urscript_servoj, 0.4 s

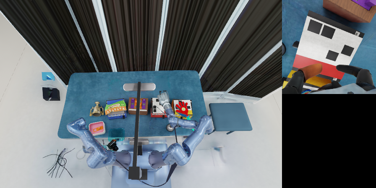R joints 44 -70 36 -117 -11 58 -85, 457 -183 186, 8 3 -100, 94 34 8, 25, tips 3 102 110, -8 124 134, -13 79 74, -29 84 66, -47 88 59. L joints -51 -82 38 -118 54 47 219, 176 210 39, 89 -43 -15, -19 -5 -98, 2, tips -5 107 99, 14 116 131, 23 76 91, 36 81 75, 55 88 71. Camera -86 -26 1383, 46 1 -89, -1 -100 -2
servoj([0.7715, -1.2257, 0.6246, -2.0337, -0.1934, 1.0067, -1.4781]) # right
rq_move(193) # right
set_thumb([0.003, 0.102, 0.110]) # right
set_index([-0.008, 0.124, 0.134]) # right
set_middle([-0.013, 0.079, 0.074]) # right
set_ring([-0.029, 0.084, 0.066]) # right
set_little([-0.047, 0.088, 0.059]) # right
servoj([-0.8851, -1.4230, 0.6597, -2.0562, 0.9460, 0.8149, 3.8236]) # left
rq_move(250) # left
set_thumb([-0.005, 0.107, 0.099]) # left
set_index([0.014, 0.116, 0.131]) # left
set_middle([0.023, 0.076, 0.091]) # left
set_ring([0.036, 0.081, 0.075]) # left
set_little([0.055, 0.088, 0.071]) # left

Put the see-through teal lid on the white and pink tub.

rq_move(179) # right
servoj([-0.7846, -1.1116, 0.7788, -1.8411, 1.7905, 0.9559, 3.3190]) # left
rq_move(255) # left
set_index([0.014, 0.117, 0.131]) # left
